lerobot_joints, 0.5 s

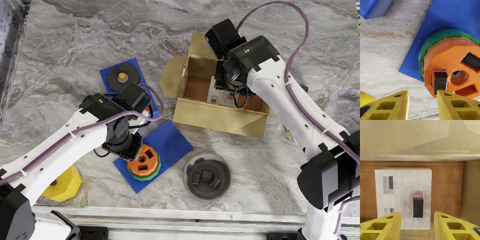R joints 31 114 106 -70 11 40, 383 -110 161, 28 -5 -96, -18 -98 0, 30. L joints -34 90 65 -66 0 -12, 220 164 98, -2 2 -100, -34 -94 -1, 25. Camera -3 -5 935, 35 3 -94, 4 -100 -2
{"right_j1.pos": 31.1, "right_j2.pos": 113.8, "right_j3.pos": 106.4, "right_j4.pos": -69.9, "right_j5.pos": 11.2, "right_j6.pos": 39.9, "right_grip.pos": 33, "left_j1.pos": -34.4, "left_j2.pos": 90.0, "left_j3.pos": 65.0, "left_j4.pos": -66.0, "left_j5.pos": -0.3, "left_j6.pos": -12.1, "left_grip.pos": 27}

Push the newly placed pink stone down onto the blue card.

{"right_j1.pos": 31.1, "right_j2.pos": 113.8, "right_j3.pos": 106.4, "right_j4.pos": -69.9, "right_j5.pos": 11.2, "right_j6.pos": 39.9, "right_grip.pos": 32, "left_j1.pos": -34.5, "left_j2.pos": 90.0, "left_j3.pos": 64.0, "left_j4.pos": -64.0, "left_j5.pos": -0.4, "left_j6.pos": -12.2, "left_grip.pos": 27}
